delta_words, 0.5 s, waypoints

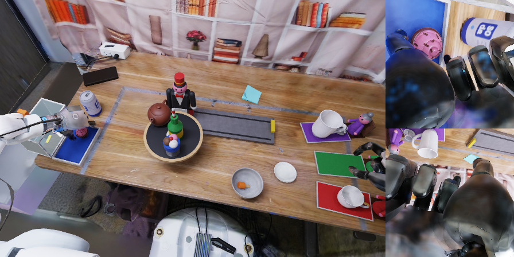R 454 614 290, -56 63 53, -49 26 -83, 35, tips 42 -145 239, 44 -189 238, 36 -145 142, 59 -145 137, 72 -151 118. L -463 838 539, -34 89 30, 65 0 76, 75, tips -53 131 227, -53 221 223, -21 160 127, 2 159 126, 18 171 111. Camera 884, 0 84 55, 100 0 0

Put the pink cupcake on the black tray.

R right 0 tipaway 0 open 1t500500500i500500500 L right 0 close 75t505513500i506486500
